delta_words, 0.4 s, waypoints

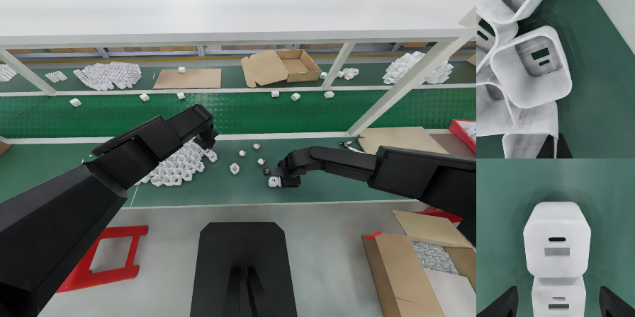R 200 563 216, 1 100 0, -1 0 100, 59. L -149 560 390, 0 100 1, 64 -1 77, 3. Base. Camera 602, 0 86 50, 100 1 0

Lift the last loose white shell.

R left 4 up 12 near 4 ccw 1 open 1 L right 8 up 5 near 6 cw 1 close 3 B500500500
